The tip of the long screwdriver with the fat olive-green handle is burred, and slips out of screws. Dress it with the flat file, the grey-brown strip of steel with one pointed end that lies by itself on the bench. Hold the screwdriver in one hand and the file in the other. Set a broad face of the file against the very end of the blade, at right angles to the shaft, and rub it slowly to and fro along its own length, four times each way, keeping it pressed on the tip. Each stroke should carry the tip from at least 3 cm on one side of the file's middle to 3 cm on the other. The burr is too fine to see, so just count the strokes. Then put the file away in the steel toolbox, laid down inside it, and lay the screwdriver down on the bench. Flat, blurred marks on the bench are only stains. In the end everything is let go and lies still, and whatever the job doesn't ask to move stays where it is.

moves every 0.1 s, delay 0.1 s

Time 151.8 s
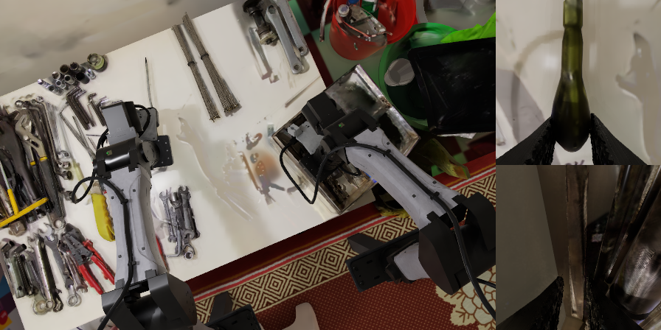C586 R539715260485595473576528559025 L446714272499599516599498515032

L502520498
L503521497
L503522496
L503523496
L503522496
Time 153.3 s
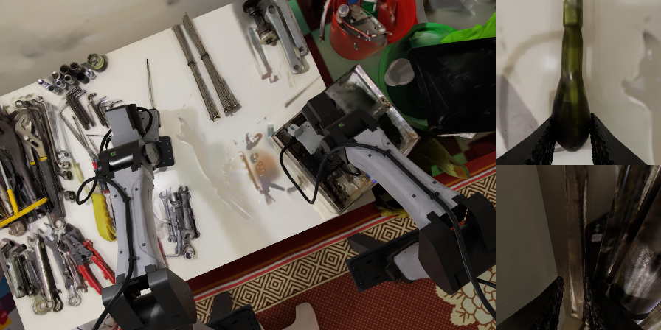C586 R539715260485595473576528559025 L446718272499599517599499515032

L502507497
L500500500500500500490
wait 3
L500500500500500500529
L500500500500500500529
L500500500500500500524
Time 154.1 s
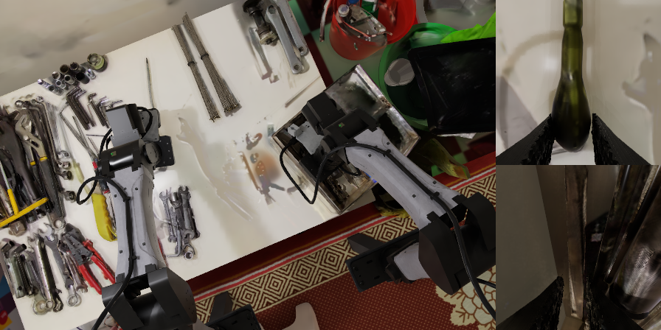C586 R539715260485595473576528559025 L446719273499599517599499515047

hold
L500497500
L500497500
L500497501
L500497501
L500497501
L500497501
L500497501
L500497501
L499497501
L499497501
L499497501
L499497501
L499497501
L499497501
L499497501
L499498501
L500497501
L499497501
L499498501
L500498501
L499498501
L500498501
L500498500
L499498501
L500498500
L500498501
L500498500
L499498501
L500498500
hold
R503479506 L500478500
R507457512 L500459499
R509437517 L499443492
R513429519 L500435482
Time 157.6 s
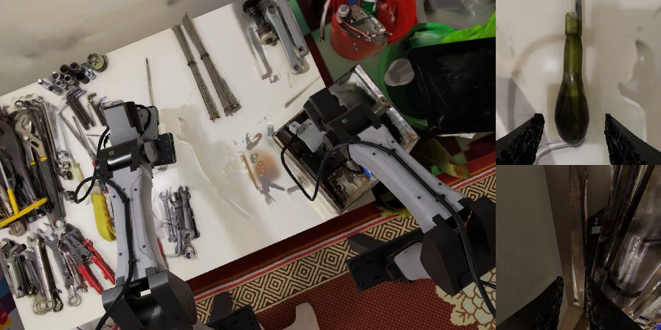C586 R539708262485595474576528558025 L445713274498598519599499515060

R519433506503500502500 L502441465496500499500
R522439495505501505500 L502450455494500498500
R524444485509503508500 L501457449492500497500
R522444486514504512500 L499460447492500497500
R518446487516505514500 L499461446492501497500
